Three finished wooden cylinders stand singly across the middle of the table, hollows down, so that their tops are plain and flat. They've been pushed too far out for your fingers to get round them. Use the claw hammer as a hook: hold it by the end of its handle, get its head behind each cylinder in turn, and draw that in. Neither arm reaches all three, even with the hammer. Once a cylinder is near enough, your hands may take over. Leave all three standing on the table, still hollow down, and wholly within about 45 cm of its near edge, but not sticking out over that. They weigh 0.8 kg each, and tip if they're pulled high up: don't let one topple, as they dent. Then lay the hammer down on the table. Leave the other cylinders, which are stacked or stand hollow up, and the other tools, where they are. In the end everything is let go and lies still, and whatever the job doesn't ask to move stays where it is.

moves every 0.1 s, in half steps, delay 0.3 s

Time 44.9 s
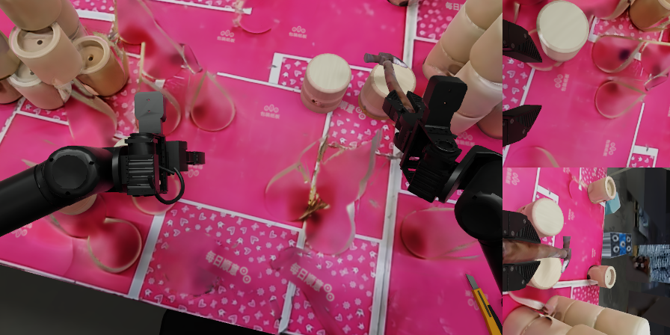C572 R580677347508559580599500490025e609653222 L460697318498595530600500504062e383638256

R519500503498504500490
R519500503
R517500503
R515502504
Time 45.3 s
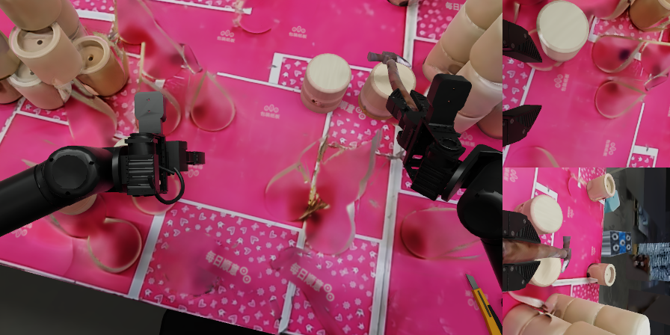C572 R582677347509559580599500489025e609652222 L460697318498595530600500504062e383638256

R517500503500504500490
R519500503
R519500503
R517502503
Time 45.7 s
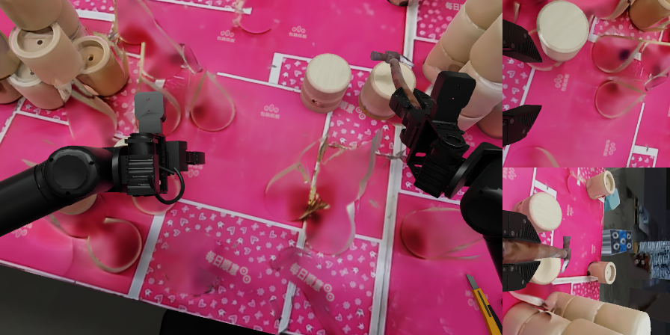C572 R584677348509559580599501488025e609652223 L460697318498595530600500504062e383638256

R519500505500504500490
R519498503
R513498502
R508500501
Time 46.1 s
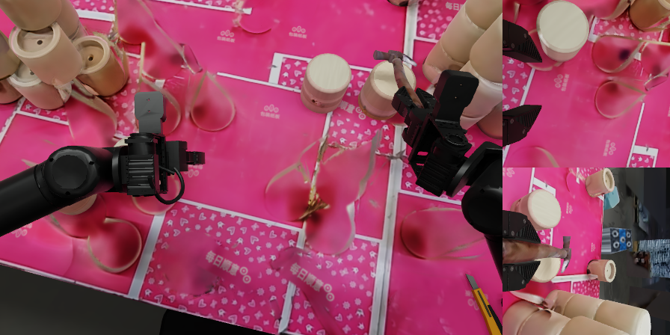C572 R586677349510559580599501487025e609652223 L460697318498595530600500504062e383638256

R508500501
R508500501
R508500501
R506500501
R504500499
hold
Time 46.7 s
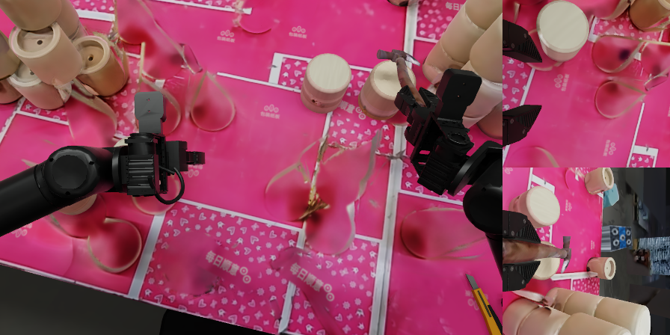C572 R587677349511559580599501486025e609652223 L460697318498595530600500504062e383638256

hold
hold
hold
hold
